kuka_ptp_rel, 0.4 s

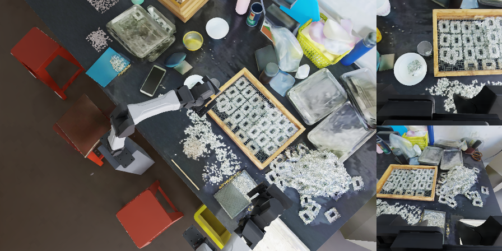R joints 1 72 71 -41 0 -1, 336 -300 214, 74 2 -67, 3 -100 1, 74. L joints -19 111 99 -52 -5 -14, 415 170 119, 44 -6 -90, -7 -100 3, 74. Camera 141 -60 1320, 15 16 -98, 73 -68 0

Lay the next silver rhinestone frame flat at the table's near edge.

L: PTP_REL {A1 4.50, A2 -8.56, A3 -11.90, A4 1.07, A5 -0.25, A6 -1.55}
